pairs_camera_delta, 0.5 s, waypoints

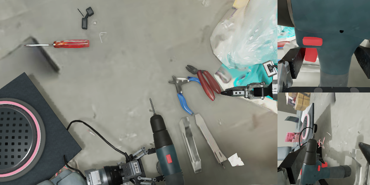R 246 -3 1115, -93 3 36, 36 -10 93, 83. L 86 203 1156, 95 -22 22, 28 92 -28, 70. Camera 1336, 0 -23 -97

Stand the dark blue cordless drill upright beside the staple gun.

R: position x=+0 y=+0 z=+0 rotation rx=+0.0 ry=+0.1 rz=+0.0 grip=+1 | L: position x=-6 y=+4 z=+12 rotation rx=+0.0 ry=-0.3 rz=-0.4 grip=-41
